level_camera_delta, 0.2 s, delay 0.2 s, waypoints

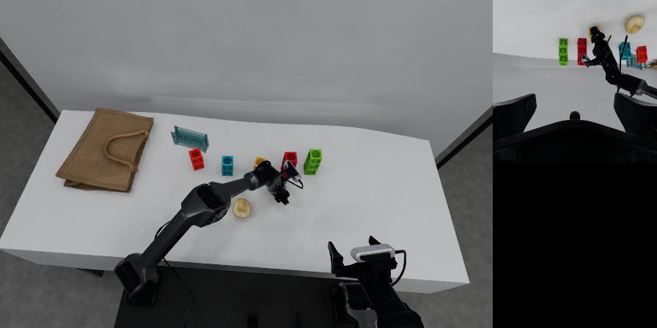R 281 758 207, -12 49 86, -99 -1 -14, 100. L 149 1073 496, 29 95 15, -48 0 88, 44. Camera 1101, 1 86 50, 100 -2 0

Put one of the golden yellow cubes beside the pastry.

L504503498501501499485
